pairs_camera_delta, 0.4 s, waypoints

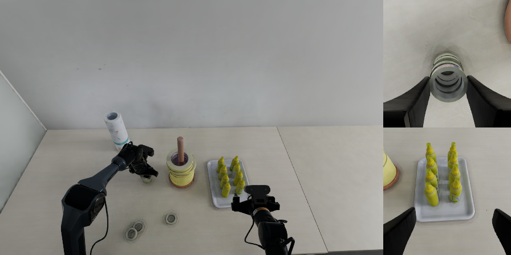R 221 264 784, 0 -14 99, 100 -1 0, 99. L -226 224 988, 3 57 82, 93 29 -24, 45. Camera 963, 2 -66 -75

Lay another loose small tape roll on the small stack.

R: position x=+0 y=+0 z=+0 rotation rx=-0.1 ry=-0.1 rz=-0.1 grip=+1 | L: position x=+2 y=+0 z=+4 rotation rx=+0.9 ry=+0.1 rz=+0.1 grip=+18
